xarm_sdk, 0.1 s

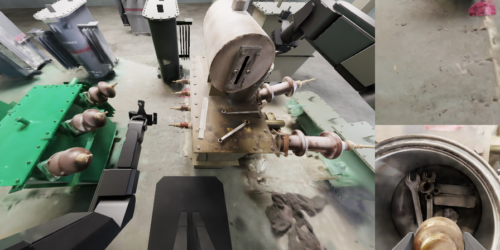R 755 -343 242, 44 13 -89, 11 -99 -9, 33. L 601 278 -26, 83 12 -55, 3 -99 -16, 99. Base. Camera 219 26 497, 51 0 -86, 0 -100 1
right.set_servo_cartesian([755.5, -343.3, 242.4, -174.3, -27.0, 3.6])
right.set_gripper_position(283)
left.set_servo_cartesian([601.1, 277.6, -26.2, -163.5, -55.2, -11.8])
left.set_gripper_position(841)
base.move(0.0, 0.0, 0.0)

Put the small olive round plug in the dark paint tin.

right.set_servo_cartesian([776.6, -340.3, 226.0, -173.9, -27.6, 1.8])
right.set_gripper_position(0)
